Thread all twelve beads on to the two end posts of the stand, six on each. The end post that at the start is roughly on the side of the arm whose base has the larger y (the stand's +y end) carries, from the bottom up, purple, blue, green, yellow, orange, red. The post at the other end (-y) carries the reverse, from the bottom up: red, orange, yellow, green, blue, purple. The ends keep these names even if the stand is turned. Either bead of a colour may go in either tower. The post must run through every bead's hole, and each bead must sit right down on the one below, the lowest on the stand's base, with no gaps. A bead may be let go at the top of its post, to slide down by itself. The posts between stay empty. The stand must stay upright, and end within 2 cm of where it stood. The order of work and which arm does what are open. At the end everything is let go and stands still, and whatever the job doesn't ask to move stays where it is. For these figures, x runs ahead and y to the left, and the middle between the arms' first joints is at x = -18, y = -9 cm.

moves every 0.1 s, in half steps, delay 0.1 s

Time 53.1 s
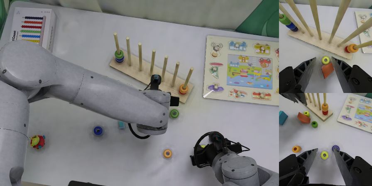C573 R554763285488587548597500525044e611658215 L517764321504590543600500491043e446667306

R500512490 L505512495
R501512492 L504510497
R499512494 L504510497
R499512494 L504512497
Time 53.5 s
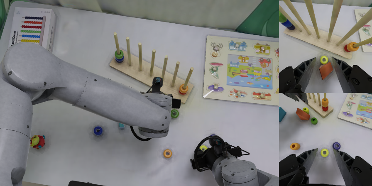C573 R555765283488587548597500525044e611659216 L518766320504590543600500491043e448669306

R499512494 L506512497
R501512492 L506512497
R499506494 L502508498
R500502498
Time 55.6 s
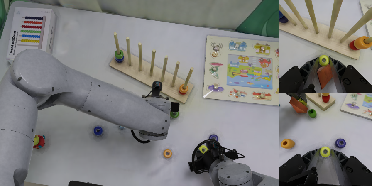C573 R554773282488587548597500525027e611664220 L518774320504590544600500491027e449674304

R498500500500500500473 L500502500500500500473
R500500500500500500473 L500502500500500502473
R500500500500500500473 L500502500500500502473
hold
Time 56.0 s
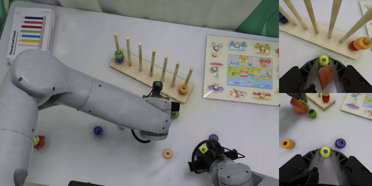C573 R554773282488587548597500525027e611664220 L518774321504590544600500491027e450674304

hold
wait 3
R498486500 L496488501
R496472503 L494474501
R492446515 L494444513502510498490
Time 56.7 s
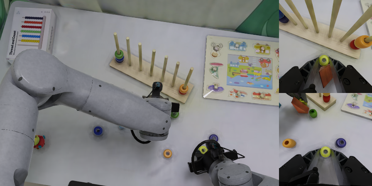C573 R553771282487587548597500525027e611662219 L517773320503590543600501491027e448671305

R490426524 L491424520502522498490
R482408540 L479404532502530498490
R480398552 L472394535502534498490e410432505
R477394565 L463390545503534495490e398434495
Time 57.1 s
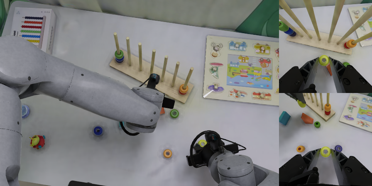C573 R550755287488588546597501525027e611658217 L513756323512591541595502469027e436660306

R475396569 L460394541501534496490
R474398573506498501490 L455396546504534497490
R472398576506498501490 L455396548504534497490
R475400581506498499490 L450398553504532497490e409456457
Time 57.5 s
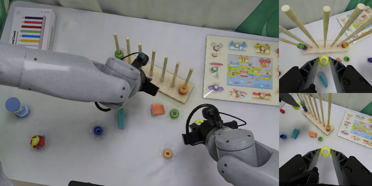C573 R546736299488588546597501524027e611657221 L504737330523591534583500444027e418647302

R476402583506498499490 L451400557504532497490e415470454
R479408589506498499490e491516568 L452408563503532495490
R479414593506498499490e486518573 L454412573503534495490
R482448574 L465440567504520497490
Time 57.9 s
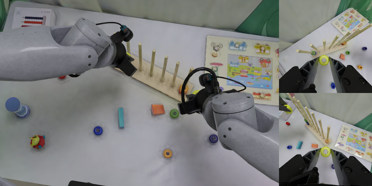C573 R542719315488587547597500524027e610659233 L494720340533591526564499423027e405642296

R489472553 L479466554504508497490
R494484538 L490484536502508498490
R495486531 L493486532502506498490e508472501
R496488525 L496488523e512466500
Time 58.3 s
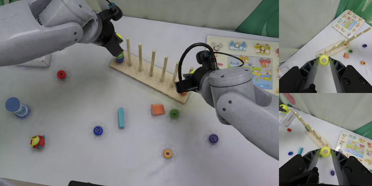C573 R541715324488587548597500525027e608660241 L491717348536590524559498419027e403640294

R497492517 L495488519
R498496514 L499492516
R498498514 L500494514
R498498514 L501496516e513476502
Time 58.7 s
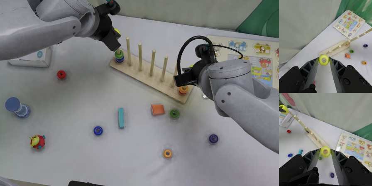C573 R540715327488587548597500525027e607660243 L489716351535590525559500419027e404636294

R498498514e498488511 L500498514e517472503
R499498516e498488511 L499494516
R502496512 L502494512
R501496506 L503494508
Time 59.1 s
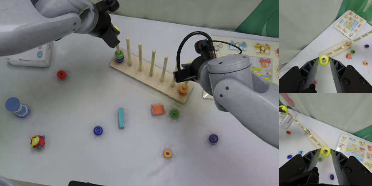C573 R540715329488587548597500525027e607659245 L489717353535590525559500419027e406633294

L505494503e506490499
L504494501e504490499
L504492501
L504492501
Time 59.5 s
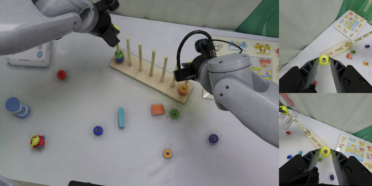C573 R540715329488587548597500525027e607659245 L489717353535590525559500419027e407632294

L502494502
L500496502
hold
hold
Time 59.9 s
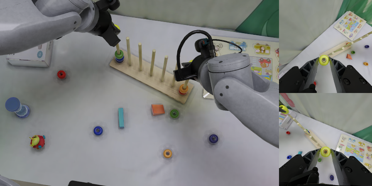C573 R540714329488587548597500525027e607659245 L489716354536590526559500419027e407632294

hold
R500506500 L500506500
R502512498 L500510498
R501514496 L499514496
R502514498 L500516498
R500514498 L498516498e511490502
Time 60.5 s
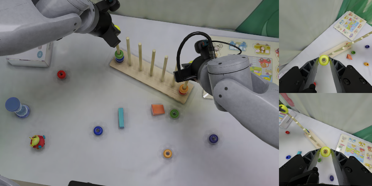C573 R540716329488587548597500525027e607660245 L490718353536590526559500419027e407632295

R500510498 L498512500e513484502
R500510498 L498508500
R500512500 L500510500
R500512498 L500512500
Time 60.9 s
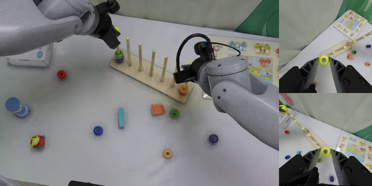C573 R540718329488587548597500525027e607660245 L489720353536590526559500419027e408631295

R500512498e500490500 L500514500
R500514500e500490502 L500516500
R502508502 L500514498
R500504502500500500514 L500508498500502502514
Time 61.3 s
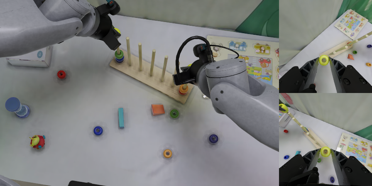C573 R540721329488587548597500525027e607659245 L489722353536590526559500419027e409632295

R500502500500500502511 L500504500500502502511e508492501
R500502500500500500509 L502504498500500500509
hold
hold
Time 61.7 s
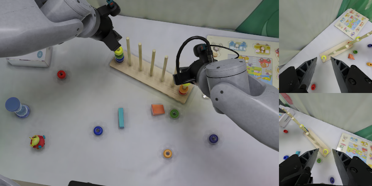C573 R540721329488587548597500525037e607659245 L489722353536590526558500419038e409631296

hold
hold
hold
R505510491 L496500499
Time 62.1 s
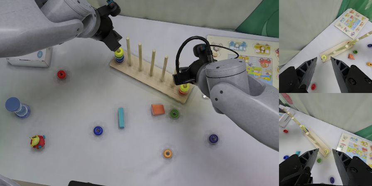C573 R540721329488587548597500525037e607660244 L489723353536590526558500419038e409631295

R509520484 L491500495
R519538470500492500507 L488498490500502500500
R524552461500484500507 L485496486502502498500
R521538470496492501500 L490496490
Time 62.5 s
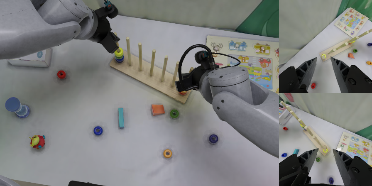C573 R543727325484586549595500532043e608660240 L487723351536590526558500418038e407631294

R511542472496492501500 L492498487502502498506
R505554471500484500500 L493498483502502498506
R508564462498486498500 L493498481502502498500
R499564468498486500500 L495498481
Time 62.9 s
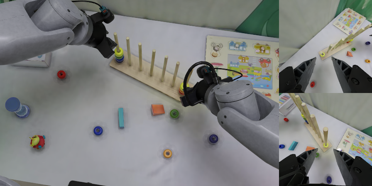C573 R544737319480586546592500540043e609662235 L486722348538589526556500417043e403632292

R487566472498484500500 L494498479502502498500
R485566474498484500500 L494498479
R474564480498484500500 L494500479502502498500
R471564483498484500500 L498500478504504497500
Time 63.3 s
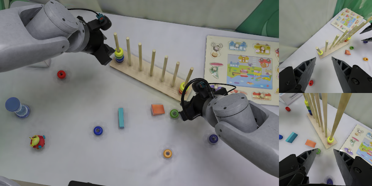C573 R541750315475586544586500551043e609664235 L485722344540588526555500417043e400632289

R469558483498484500500 L499502480
R482538489498490500500 L498500488
R485530492500492500500 L499500492500500498500
R485530494500492500500 L499500492
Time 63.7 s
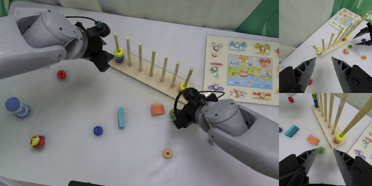C573 R537758313471586541582500558043e607668239 L485723341541587526554500416043e398633288

R484530491498492500500 L498500490502502498500
R487524496500494500500e492520503 L499500492
R489520496500494500500e494518501 L501500492
R491514495 L501498496
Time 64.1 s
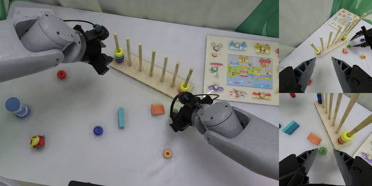C573 R534764311469587539579500562043e606671240 L485723339542587527554500416043e396633287

R494510499 L500498498
R494510499 L499498496
R495512497 L499500496
R495512497 L499500496
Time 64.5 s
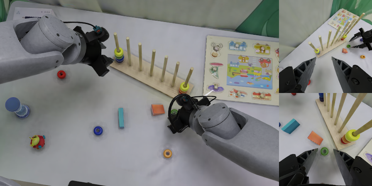C573 R533766311469587539579501562043e606672241 L485723338542587527554500416043e396633286

R496512499 L500498498
R498506500
hold
hold
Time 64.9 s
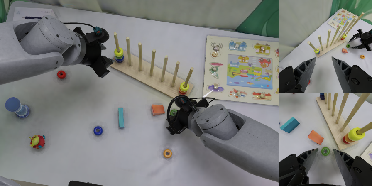C573 R533767311469587539578500562043e605673241 L485723338542587527554500416043e396633286

hold
R500506500
R498512500
R498510498
R498510500
R500512500
